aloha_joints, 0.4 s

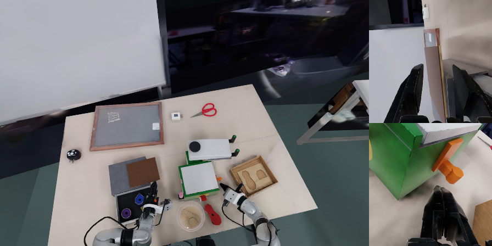R joints -44 -61 96 36 56 -49 11, 334 -183 30, 67 62 -40, 74 -53 41, 0. L joints -32 54 -77 -44 28 82 10, 310 126 90, 96 -7 -28, -28 2 -96, 35. Camera 73 -4 1067, 50 1 -87, 3 -100 1
[-0.553, 0.942, -1.352, -0.771, 0.488, 1.435, 0.173, 0.42, -0.775, -1.063, 1.669, 0.634, 0.979, -0.856, 0.200, 0.00]

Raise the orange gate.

[-0.553, 0.942, -1.352, -0.771, 0.488, 1.435, 0.173, 0.42, -0.777, -1.057, 1.669, 0.649, 1.000, -0.819, 0.207, 0.00]
